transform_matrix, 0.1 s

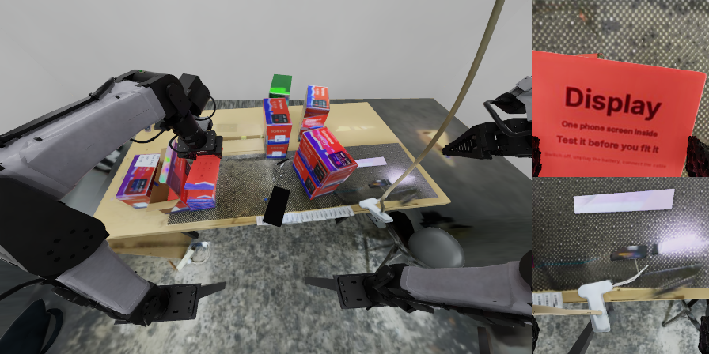R 274 -471 297, 46 2 -89, 1 -100 -2, 94. L 396 189 162, 22 -1 -98, 3 -100 2, 82. Camera 55 15 546, 54 -4 -84, -5 -100 2
right matrix: 0.885 0.009 0.465 0.274 -0.002 -1.000 0.023 -0.471 0.465 -0.021 -0.885 0.297; gripper: 0.094
left matrix: 0.975 0.029 0.219 0.396 0.032 -0.999 -0.012 0.189 0.219 0.019 -0.976 0.162; gripper: 0.082

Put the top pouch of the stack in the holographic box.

right matrix: 0.885 0.010 0.465 0.274 -0.002 -1.000 0.024 -0.471 0.465 -0.022 -0.885 0.297
left matrix: 0.982 0.039 0.185 0.390 0.039 -0.999 0.008 0.189 0.185 -0.001 -0.983 0.163; gripper: 0.060
